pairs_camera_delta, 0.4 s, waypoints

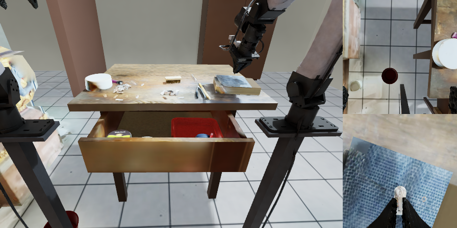R 276 -187 754, -10 60 79, 97 -11 20, 8. L -481 -348 556, -3 56 83, 100 -1 5, 94. Camera 286, 2 -87 -50

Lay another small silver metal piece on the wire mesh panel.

R: position x=-7 y=-1 z=+5 rotation rx=+3.2 ry=-3.0 rz=+0.4 grip=-5 | L: position x=+0 y=+0 z=+0
